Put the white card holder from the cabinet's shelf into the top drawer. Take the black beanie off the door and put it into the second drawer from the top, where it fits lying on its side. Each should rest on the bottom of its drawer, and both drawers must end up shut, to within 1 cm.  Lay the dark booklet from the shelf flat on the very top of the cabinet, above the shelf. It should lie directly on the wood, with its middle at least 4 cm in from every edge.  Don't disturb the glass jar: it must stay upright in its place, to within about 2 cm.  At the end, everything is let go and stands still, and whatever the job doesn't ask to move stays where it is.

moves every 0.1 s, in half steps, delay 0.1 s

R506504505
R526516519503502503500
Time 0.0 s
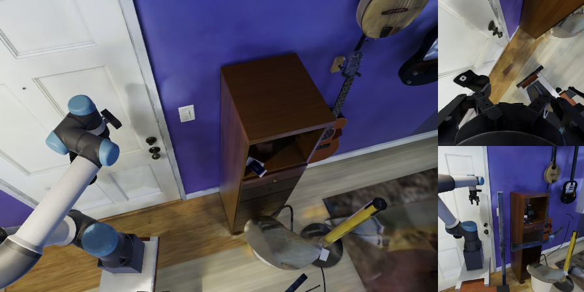C559 R388756397499600501572502431085

R557532538509506505500
R599554560513510506500
R645578573520516507500
R691600578525518508500
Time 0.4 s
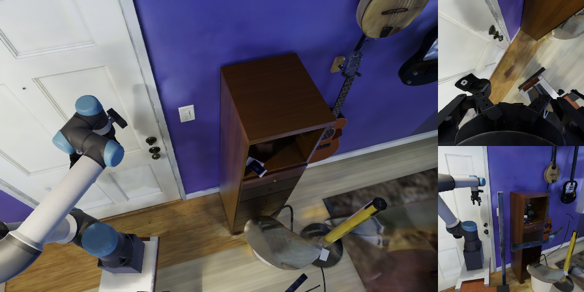C559 R396760403497600506571506429085

R733616568532522506500
R690596548526518504500
R717604529530520502500
R740612501532520496500
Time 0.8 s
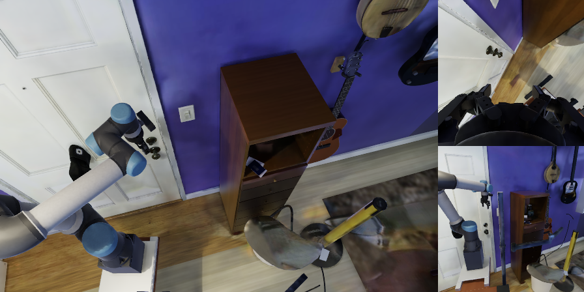C559 R424773411497598520564517425085

R695590492527516496500
R721600467531518492500
R737606436532520487500
R691586441525518489500
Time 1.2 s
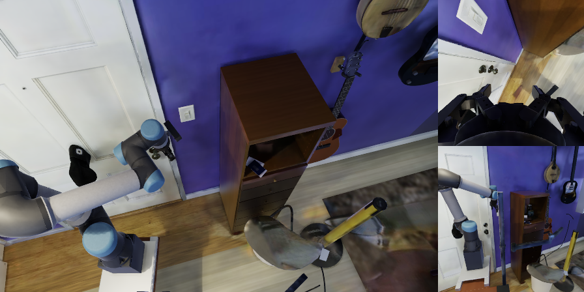C559 R451785409502595532559525423085

R705592412527520484500
R705594385527520478500
R659574401521516481500
R660576379519518477500
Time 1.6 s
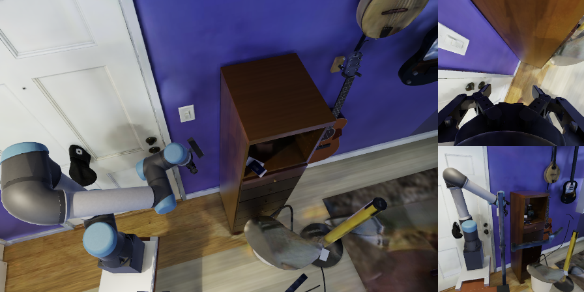C559 R473794400511591541555529422085

R649572364518518476500
R641570352518518473500
R625564352515518473500
R599552367511514475500
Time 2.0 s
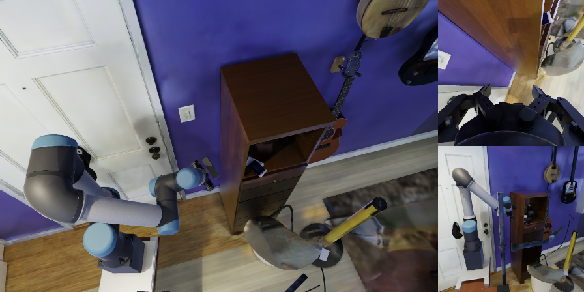C559 R491802384523586546552529420085

R569538396508512481500
R542526431505508488500
R521516460502504494500
R508510478
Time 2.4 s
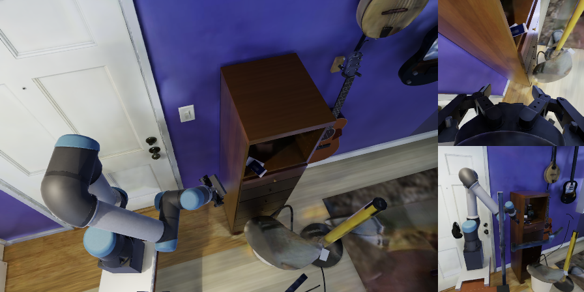C559 R500806373532582548551528418085

R501508490
R500506494
R497506497
R498506499
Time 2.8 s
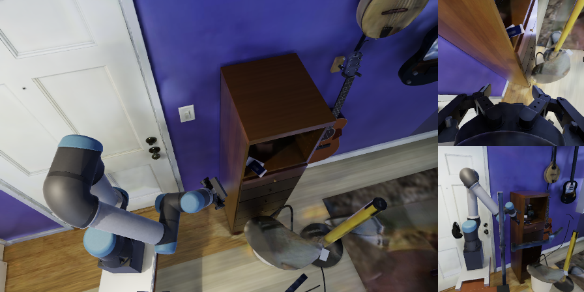C559 R500806371532582548551527418085

R497504500
hold
hold
hold
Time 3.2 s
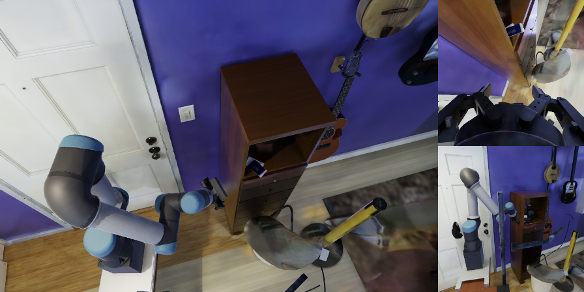C559 R500807371532582548551528418085

hold
R507498501500498497500
R523496504499494492500
R549496507497484485500
R582496512495474475500
R615498516493464465500
R645502523489454454500
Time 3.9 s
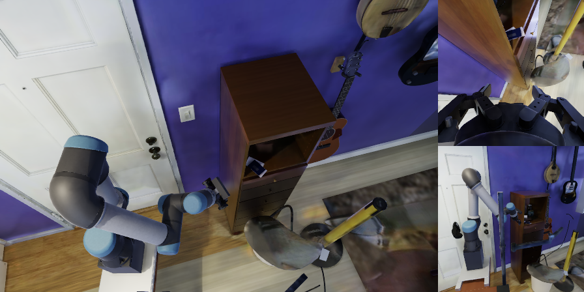C559 R508807372535580549560521423085

R669510530487444444500
R686520534485438435500
R696534540481432426500
R701550544478428421500
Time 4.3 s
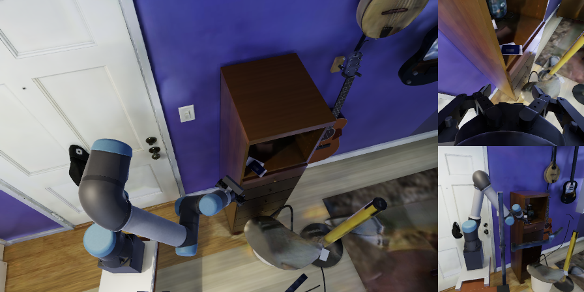C559 R530809376542573554580499440085

R698568547476426417500
R689584549473426414500
R675598553471428413500
R656610554470432412500
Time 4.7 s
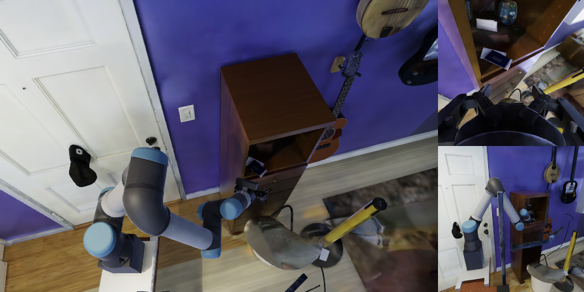C559 R553818381548563561588464468085

R635618554470436412500
R614622551472440416500
R591622548472446421500
R569614545474452428500
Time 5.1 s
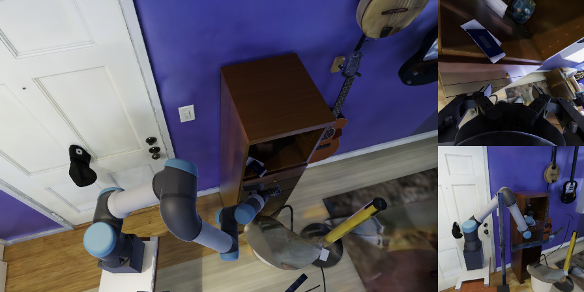C559 R567830386552554566576436493085

R550604540476460438500
R535586533482468450500
R522564527487476463500
R513540519491484477500
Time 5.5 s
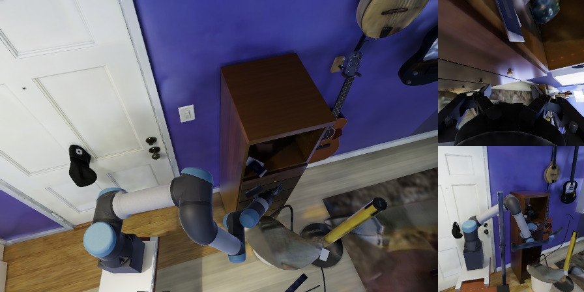C559 R573842390554547570558419510085

R507524514496490486500
R504512508498494493500
R502506507
R500502506
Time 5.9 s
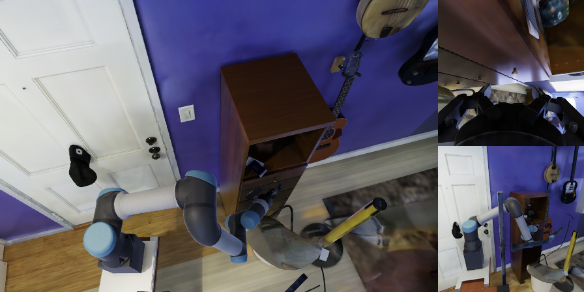C559 R574845391553546571553416514085

R500500506
R499500504
hold
hold
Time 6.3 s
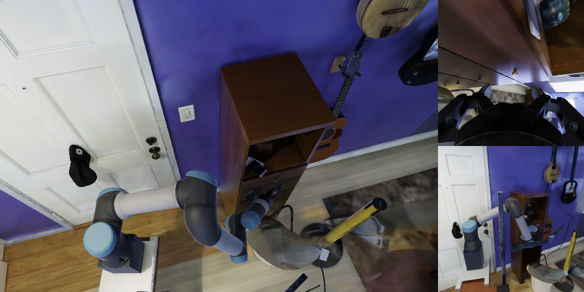C559 R574845391553546571553416514085

hold
hold
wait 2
R505500510500502500485
R510502522500502500485
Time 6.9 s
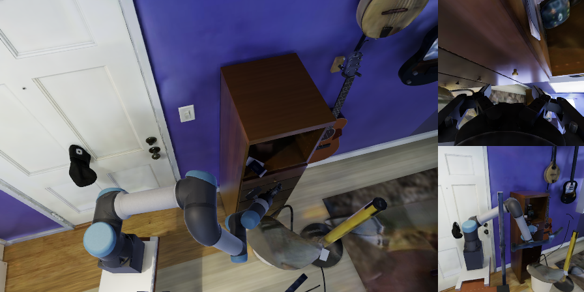C559 R574845392553545571553416514085

R514502530500502500485
R516504537
R515504541500500500485
R515506544500500500490
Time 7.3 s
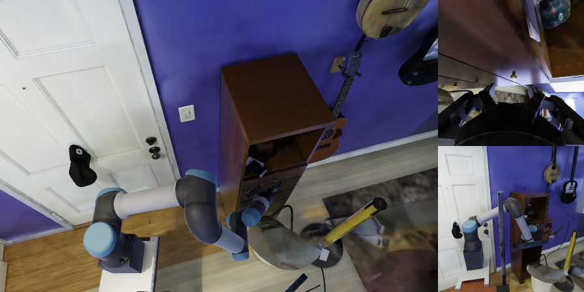C559 R575846396554545571553416514070

R513506534500500500490
R510506529499500502490
R506506524
R504506517
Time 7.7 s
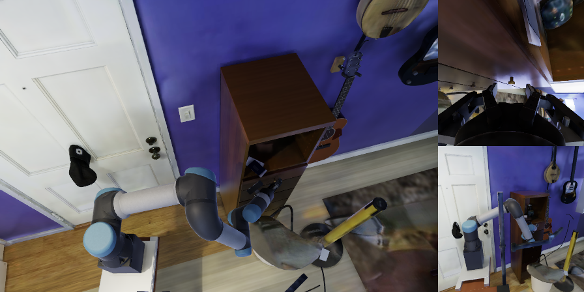C559 R576846400554545571553416514060

R504504511
R502504507500500500460
R500502503500500500460
R502502501500500500460
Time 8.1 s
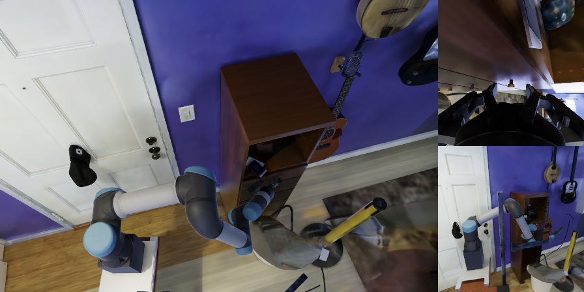C559 R577846401553546571553416514060

hold
R500502500500500500460
R500502500500500500466
R500500500500500500480
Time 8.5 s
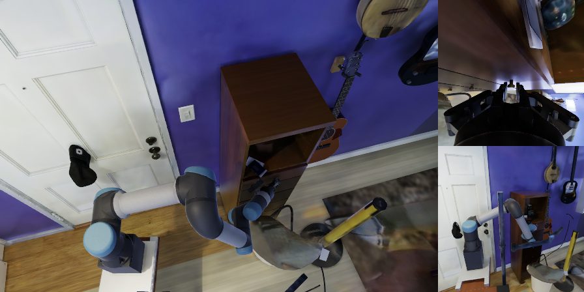C559 R577847401553546571553416514017

R500500500500500500480
R497498497500500500486
R495498496500500500485
R495498496500500500485
R497498497
R497498497
R497498497
R497498497
R499498486
R502498473
R505498463
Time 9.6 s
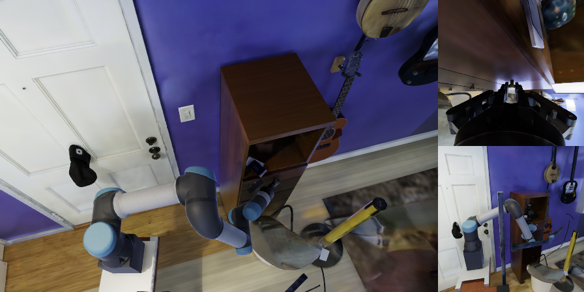C559 R577847401554546571553416514015

R505498463
R506498458
R508498457
R507498454
